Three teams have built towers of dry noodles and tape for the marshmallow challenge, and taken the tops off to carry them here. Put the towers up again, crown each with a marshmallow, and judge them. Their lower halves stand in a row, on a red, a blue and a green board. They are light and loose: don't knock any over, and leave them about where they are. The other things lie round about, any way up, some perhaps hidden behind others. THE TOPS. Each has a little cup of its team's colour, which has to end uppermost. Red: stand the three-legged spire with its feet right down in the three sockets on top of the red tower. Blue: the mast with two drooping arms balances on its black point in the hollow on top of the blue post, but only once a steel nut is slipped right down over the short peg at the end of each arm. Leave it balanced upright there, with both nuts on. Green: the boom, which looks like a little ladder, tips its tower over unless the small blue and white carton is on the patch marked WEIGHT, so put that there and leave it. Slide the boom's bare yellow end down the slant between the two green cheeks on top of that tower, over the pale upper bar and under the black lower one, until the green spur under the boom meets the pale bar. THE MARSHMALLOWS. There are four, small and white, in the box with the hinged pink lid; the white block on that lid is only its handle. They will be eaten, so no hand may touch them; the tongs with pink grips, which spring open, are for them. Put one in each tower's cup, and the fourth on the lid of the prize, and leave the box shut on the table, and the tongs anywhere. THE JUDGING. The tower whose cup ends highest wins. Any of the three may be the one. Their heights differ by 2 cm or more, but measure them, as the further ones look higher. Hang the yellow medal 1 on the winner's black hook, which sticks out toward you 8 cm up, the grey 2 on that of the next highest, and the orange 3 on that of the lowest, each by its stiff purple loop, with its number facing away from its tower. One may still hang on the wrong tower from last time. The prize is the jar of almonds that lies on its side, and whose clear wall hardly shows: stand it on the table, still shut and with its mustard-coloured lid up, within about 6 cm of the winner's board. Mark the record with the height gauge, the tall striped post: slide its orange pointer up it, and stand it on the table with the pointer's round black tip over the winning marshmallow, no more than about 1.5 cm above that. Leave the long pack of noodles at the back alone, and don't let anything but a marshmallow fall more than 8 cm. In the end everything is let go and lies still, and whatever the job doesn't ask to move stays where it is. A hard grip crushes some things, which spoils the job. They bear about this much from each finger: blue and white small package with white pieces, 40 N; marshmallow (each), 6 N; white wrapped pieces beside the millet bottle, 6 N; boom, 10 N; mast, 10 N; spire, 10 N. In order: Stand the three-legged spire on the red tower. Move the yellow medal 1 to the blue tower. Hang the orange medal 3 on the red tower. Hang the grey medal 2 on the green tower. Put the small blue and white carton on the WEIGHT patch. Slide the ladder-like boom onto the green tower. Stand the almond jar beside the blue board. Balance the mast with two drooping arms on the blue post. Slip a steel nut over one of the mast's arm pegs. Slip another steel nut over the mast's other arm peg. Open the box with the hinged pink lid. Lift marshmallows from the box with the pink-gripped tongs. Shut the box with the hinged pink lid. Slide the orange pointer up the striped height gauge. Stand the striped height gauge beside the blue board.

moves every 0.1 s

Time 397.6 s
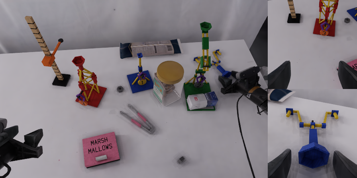C555 R587675385465535587593500538055 L425629305513560579599500484060

R501500501501500500495
R500500500501500500495
R500499500500500500495
R500498500501500500495
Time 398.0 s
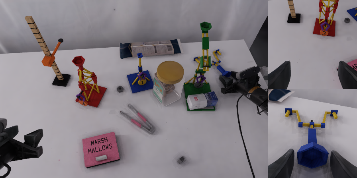C555 R587675385465535587593500537047 L425629305513560579599500484060

R500499500501500500495
R500499499501499500495
R499499499500499500495
R499499499500499500495
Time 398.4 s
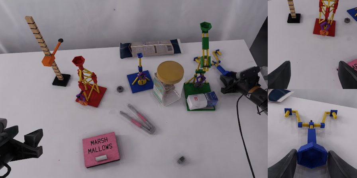C555 R588675385465535587593501537040 L425629305513560579599500484060

R499499500501499500495
hold
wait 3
R499499499
R498499499
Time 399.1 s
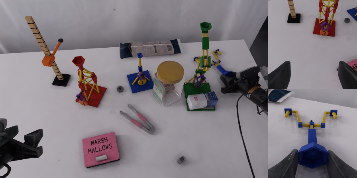C555 R588675385465534587593501537037 L425629305513560579599500484060

R498499499
R498499499
R499499499
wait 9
R499489499 L504500503500503504470
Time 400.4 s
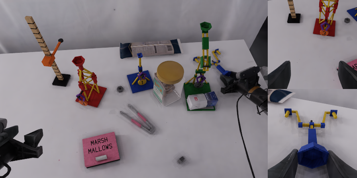C555 R587675385464534587593500538037 L425629305513560579599500484060

R499478499 L508501506500507507470
R501464502498504500500 L512501511501510512483
R504456506497509500500 L513500516503512516500
R505448510495518503500 L517498523506513519500
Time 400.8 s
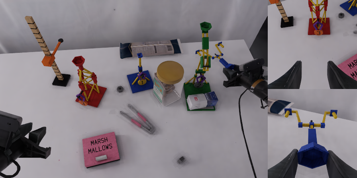C555 R587663386468534588594499534037 L431630308516562577595512470031

R504442511495525506500 L519497527508514520500
R500437507495529512500 L524499533512515521500
R496434501496531516500 L528501536515516522500
R487434491497528520500 L535501538518518521500
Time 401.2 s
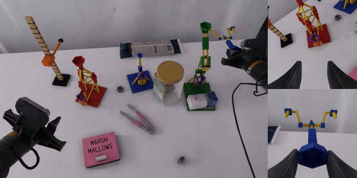C555 R586642389491536593599508507037 L439630318517557580581538456031

R480435484498524522500 L541503537520519520500
R472436477499518524500 L549502531522521516500
R467438473500514525500 L555500526523524514500
R462439470501509525500 L563499516522527509500
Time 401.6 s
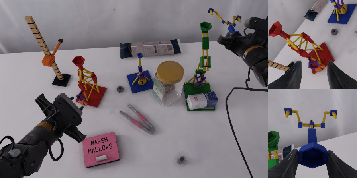C555 R576620382500536593594531489037 L455633329527545585560561449031

R458440468502506525500 L570495508521529505500
R454442465502501525500 L572497497518530501500
R451444463502498525500 L569498490515529498500
R447451460500494525500 L560499484512527496500
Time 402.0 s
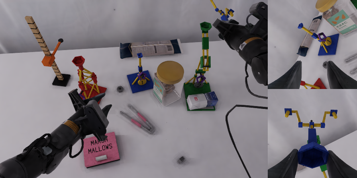C555 R561602371492533594583555488037 L477633330553531579540573445031

R444457457499491525500 L553500480509524496500
R440470455495489526500 L541500480506519496500
R438480454492487527500 L533501482504516496500
R437499456487486527500 L519500489502510497500
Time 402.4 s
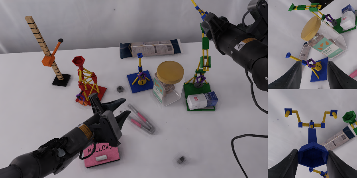C555 R542592356472532590566575493037 L490633325569524569530576443031

R437513458482485526500 L510500494501505498500
R440531461477486524500 L505499497
R442541462475486522500 L503500499
R446547463473488520500 L502500499
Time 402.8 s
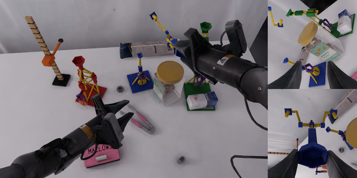C555 R523601343450543576547586482037 L491633323571523567529576442031

R449550463471489519500
R454551464470491516500
R457553464470492515500
R464549466472494512500
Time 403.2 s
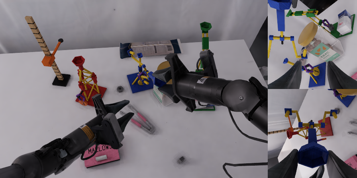C555 R509617332437554556536584460037 L492633323571523566529576442031

R470544469475495511500
R477534475480496508500
R482528478483497506500
R488517485489498504500
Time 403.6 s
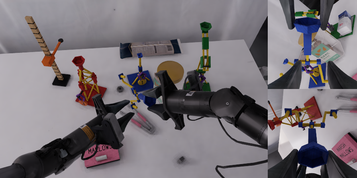C555 R503627324432559543531577444037 L492633323571522566530576443031

R492510490493498503500
R495505493495498502500
R496503494497498501500
R496503495497498501500
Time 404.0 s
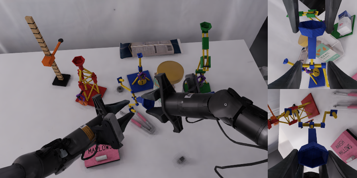C555 R503629323431559542530576442037 L492633323571522566530576442031

R497503495497498501500
R497503495497498501500
R497503495497498501500
R497503495497499501500
R497503495497499501500
R497503495497499501500
R497503495497499501500
R497502495497499501500
R497502496497499501500
R497502496497499501500
R497502496497499501500 L505501505501501500500
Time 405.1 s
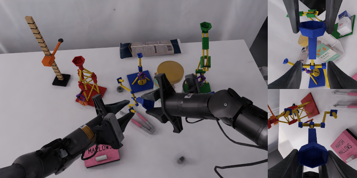C555 R502629323431559541530576442037 L492633323571523566530576442031

R497502496497499501500 L510502509
R497502496497499501500 L514501512502501499500
R497502496497499500500 L514498513503501499500
R497502496497499500500 L512496512503500498500
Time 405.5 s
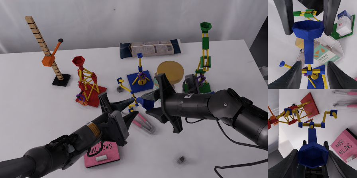C555 R502629323431559541530575441037 L495636326572523566529576442031

R497502496 L510496510
R498501497 L509496509
R498500497 L508496509
R498500497 L506496507
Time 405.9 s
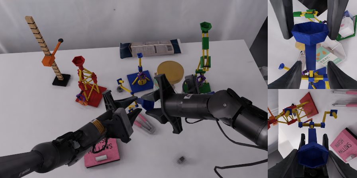C555 R502629323431560541530575441037 L497636328572522566529576443031

R498500497 L507496507
R498500497 L507496507
R498500497 L506496506
R498500497 L504495505
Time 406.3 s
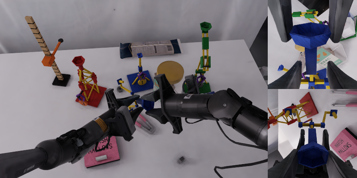C555 R502629323431560541530575441037 L499637330572522566529576443031

R498500497 L503495503
R498500498 L502494503
R498500499 L502495502
L502495503
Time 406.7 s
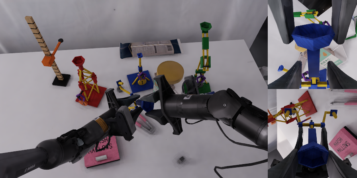C555 R502630322431560539530574440037 L499637330572522566529576443031

L502495503
L502495503
L502495502
L501495502
L501496502
L501496502
L501496502
L501496502
L501497501
L501497501
L500498501
L500498501
L500498501
L500498501
L500498501
L500498501
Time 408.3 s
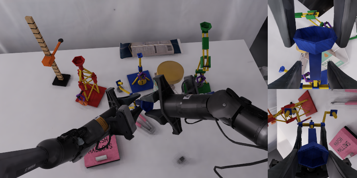C555 R502629322431560539531574440037 L500636331572521566530577443031

L500498501
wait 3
L500500499499500500500
L499501498497500500500
L499501498
L499501498
L499501498
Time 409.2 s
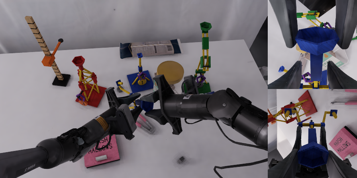C555 R502629322431560539531574440037 L500636331572521566531576442031

hold
hold
hold
hold
hold
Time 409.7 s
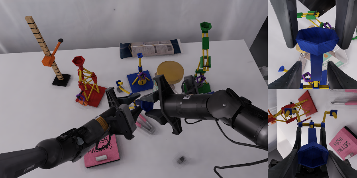C555 R502629322431560539531574440037 L500636330572521566531576442031

hold
hold
hold
L500500500500500501495
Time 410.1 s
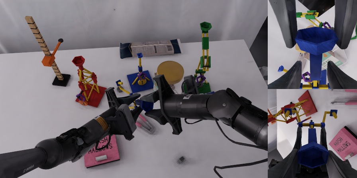C555 R502629322431560539531574440037 L500636330572522566530575442030

L500500500500500500495
L500500500500500500495
L500500500500500500495
L500500500500500500495
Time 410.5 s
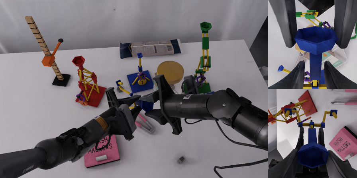C555 R502629322431560539531574440037 L499636330572523566530575441022

L500500500500500500495
L500500500500500500495
L500500500500500500495
L500499500500500500495
